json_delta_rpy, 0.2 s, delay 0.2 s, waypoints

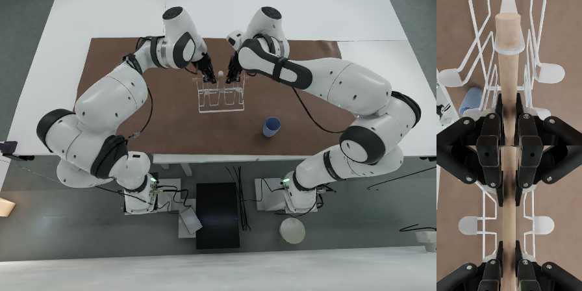R 389 -35 267, -1 34 -94, 100 4 0, 15. L 386 34 271, 1 -37 -93, 100 3 0, 15. Camera -239 26 1065, 36 -1 -93, -1 -100 1

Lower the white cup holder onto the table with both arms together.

{"right": {"position": {"x": 0.0, "y": 0.0, "z": -40.0}, "rotation": {"roll": -0.4, "pitch": 0.0, "yaw": -0.1}, "grip": 0.01}, "left": {"position": {"x": 0.0, "y": 0.0, "z": -40.0}, "rotation": {"roll": -0.3, "pitch": 0.3, "yaw": 0.0}, "grip": 0.00}}
